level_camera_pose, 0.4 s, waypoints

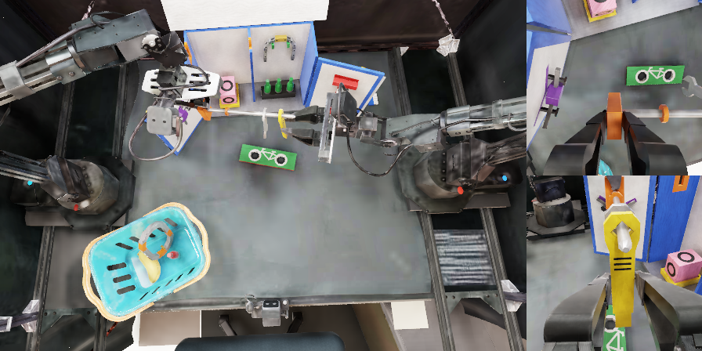R 50 607 276, -97 17 17, 17 0 98, 19. L -137 582 309, 17 99 -4, 97 -17 -17, 14. Camera 814, -1 97 25, 100 1 0
R513652319403517517517500598019 L466645327517599496597483483014

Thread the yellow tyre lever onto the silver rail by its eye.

R509652320403517517517501599007 L466645327517599496597483483000
